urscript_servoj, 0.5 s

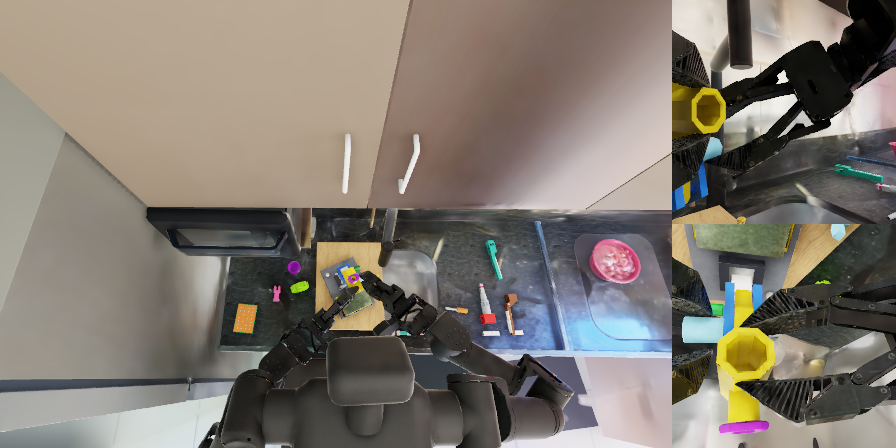R joints 1 -57 43 -136 47 16 23, 373 -39 173, 60 64 -48, 44 23 87, 32. L joints 31 23 -17 -126 -85 -18 6, 329 -16 211, 70 -71 1, 2 0 -100, 40. Camera 77 58 1347, 39 -1 -92, 0 -100 1
servoj([0.0112, -0.9881, 0.7444, -2.3770, 0.8171, 0.2867, 0.3932]) # right
rq_move(169) # right
servoj([0.5465, 0.4084, -0.2902, -2.2001, -1.4779, -0.3208, 0.1119]) # left
rq_move(148) # left

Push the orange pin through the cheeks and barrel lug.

servoj([0.0890, -1.1214, 0.6807, -2.4633, 0.7499, 0.3044, 0.3424]) # right
rq_move(168) # right
rq_move(255) # left
